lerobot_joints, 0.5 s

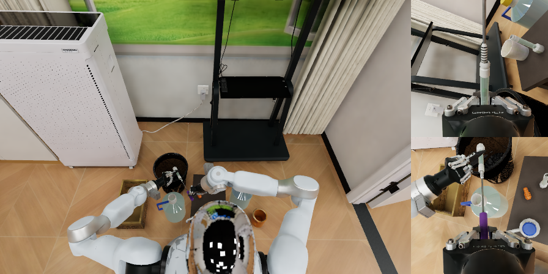R joints 8 62 -60 108 151 -20 58, 384 110 438, 8 46 -88, 23 -87 -43, 16. L joints 33 -34 39 -75 19 -23 -14, 581 205 337, 71 -64 -30, -42 -4 -91, 15. Camera -104 36 1549, 63 0 -78, 4 -100 2
{"right_j1.pos": 7.7, "right_j2.pos": 61.8, "right_j3.pos": -60.0, "right_j4.pos": 107.7, "right_j5.pos": 150.6, "right_j6.pos": -20.1, "right_j7.pos": 57.8, "right_grip.pos": 15, "left_j1.pos": 33.3, "left_j2.pos": -34.0, "left_j3.pos": 39.0, "left_j4.pos": -74.8, "left_j5.pos": 19.0, "left_j6.pos": -23.1, "left_j7.pos": -14.4, "left_grip.pos": 14}

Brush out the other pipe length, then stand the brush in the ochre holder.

{"right_j1.pos": 5.8, "right_j2.pos": 68.5, "right_j3.pos": -58.9, "right_j4.pos": 95.0, "right_j5.pos": 148.0, "right_j6.pos": -25.8, "right_j7.pos": 55.0, "right_grip.pos": 0, "left_j1.pos": 33.3, "left_j2.pos": -34.0, "left_j3.pos": 39.0, "left_j4.pos": -74.8, "left_j5.pos": 19.0, "left_j6.pos": -23.1, "left_j7.pos": -14.4, "left_grip.pos": 0}
